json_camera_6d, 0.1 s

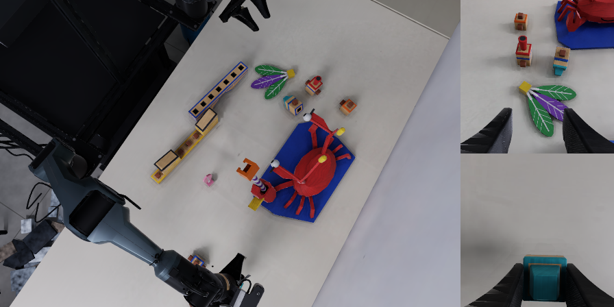R 12 339 847, 29 34 90, -48 86 -17, 30. L 76 -346 852, 60 61 52, -63 76 -16, 43. Camera 964, 0 -21 -98
{"right": {"position": [0.012, 0.339, 0.847], "rotation": [0.826, 0.384, -0.413, -0.483, 0.860, -0.166], "gripper": 0.030}, "left": {"position": [0.076, -0.346, 0.852], "rotation": [0.488, 0.233, -0.841, -0.632, 0.759, -0.157], "gripper": 0.043}}

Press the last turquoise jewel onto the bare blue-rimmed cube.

{"right": {"position": [-0.019, 0.316, 0.829], "rotation": [0.793, 0.421, -0.439, -0.534, 0.828, -0.170], "gripper": 0.000}, "left": {"position": [0.075, -0.346, 0.852], "rotation": [0.489, 0.232, -0.841, -0.631, 0.760, -0.157], "gripper": 0.044}}
